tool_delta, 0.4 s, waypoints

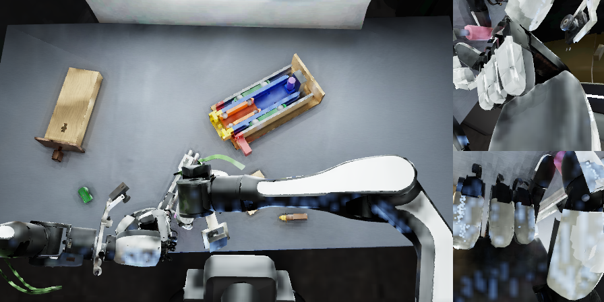R -100 841 100, -64 67 -36, -33 -67 -67, 12, tips 39 90 67, 40 53 73, 25 72 4, 39 72 -9, 55 69 -26. L -165 840 108, 11 95 30, 92 2 -40, 10, tips 31 -86 66, 31 -52 66, 17 -69 6, 32 -69 -7, 46 -70 -20. Camera 867, -2 96 29, 100 2 0

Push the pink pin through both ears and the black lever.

R493502496496498501488t500501500i500500500 L500501500499499500490t500500500i500500500
